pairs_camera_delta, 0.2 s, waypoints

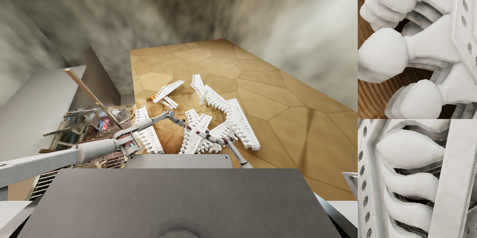R 198 148 946, -24 -1 97, 85 48 21, 78. L 90 93 997, 62 41 67, 63 25 -74, 78. Base. Camera 948, 0 -59 -81

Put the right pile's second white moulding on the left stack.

R: position x=-4 y=-3 z=+1 rotation rx=+0.1 ry=+0.0 rz=-0.1 | L: position x=+4 y=-1 z=-2 rotation rx=+0.0 ry=+0.1 rz=-0.3 | base forward=+0 left=+0 turn_left=+0.0
